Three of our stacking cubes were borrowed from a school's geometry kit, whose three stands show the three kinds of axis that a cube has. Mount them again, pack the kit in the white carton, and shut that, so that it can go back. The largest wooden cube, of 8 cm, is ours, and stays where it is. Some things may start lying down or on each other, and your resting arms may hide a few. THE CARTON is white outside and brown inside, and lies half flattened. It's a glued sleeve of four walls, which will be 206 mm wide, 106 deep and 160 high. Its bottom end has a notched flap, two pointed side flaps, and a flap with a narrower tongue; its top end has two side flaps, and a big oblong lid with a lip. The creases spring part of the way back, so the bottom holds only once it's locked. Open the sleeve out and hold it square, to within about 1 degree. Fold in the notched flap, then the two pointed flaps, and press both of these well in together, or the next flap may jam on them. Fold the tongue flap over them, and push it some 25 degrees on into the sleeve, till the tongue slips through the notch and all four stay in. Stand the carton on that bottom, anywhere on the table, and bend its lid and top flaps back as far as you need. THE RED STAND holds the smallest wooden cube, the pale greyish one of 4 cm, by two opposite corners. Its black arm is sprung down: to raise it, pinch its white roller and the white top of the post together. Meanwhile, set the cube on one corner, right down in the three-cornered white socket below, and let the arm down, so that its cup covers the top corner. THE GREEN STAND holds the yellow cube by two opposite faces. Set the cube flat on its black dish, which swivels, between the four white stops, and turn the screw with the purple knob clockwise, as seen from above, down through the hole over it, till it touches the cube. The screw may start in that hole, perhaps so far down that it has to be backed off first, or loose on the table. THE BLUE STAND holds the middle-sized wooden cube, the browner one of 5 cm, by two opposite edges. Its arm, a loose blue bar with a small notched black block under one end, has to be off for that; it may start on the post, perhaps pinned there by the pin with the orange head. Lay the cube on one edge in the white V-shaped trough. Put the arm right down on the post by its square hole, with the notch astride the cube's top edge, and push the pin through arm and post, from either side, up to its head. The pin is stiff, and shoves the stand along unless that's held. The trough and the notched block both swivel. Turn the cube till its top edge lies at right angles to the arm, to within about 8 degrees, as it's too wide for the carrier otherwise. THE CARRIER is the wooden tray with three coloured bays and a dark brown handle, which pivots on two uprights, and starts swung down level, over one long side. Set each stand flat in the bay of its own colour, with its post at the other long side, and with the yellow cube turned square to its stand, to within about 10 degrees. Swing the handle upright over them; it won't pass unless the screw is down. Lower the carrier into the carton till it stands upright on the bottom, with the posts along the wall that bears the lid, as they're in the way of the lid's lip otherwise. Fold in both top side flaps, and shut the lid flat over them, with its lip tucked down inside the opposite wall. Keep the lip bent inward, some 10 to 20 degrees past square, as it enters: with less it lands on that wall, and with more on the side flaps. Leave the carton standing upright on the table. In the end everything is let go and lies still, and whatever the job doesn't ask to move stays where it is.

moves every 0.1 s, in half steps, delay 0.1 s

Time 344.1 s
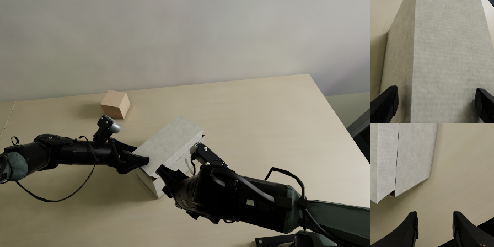C555 R496633288475594525577535447039 L467642318576560525560451436078

R504508496 L489550491499502518500
R504506498 L487550491499502518500
R502504498 L487550491499502518500
L487550491499502518500
L487550491499502518500
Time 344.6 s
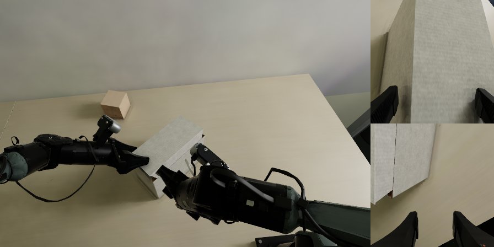C555 R497633288475594525577534447039 L468642318576560526560451436078

R490520521504500504460 L489550491499502518500
R478538542509498509460 L489550491499502518500
R472544552511496511476 L487550491499502518500
R467548562515496513500 L487550491499502518500
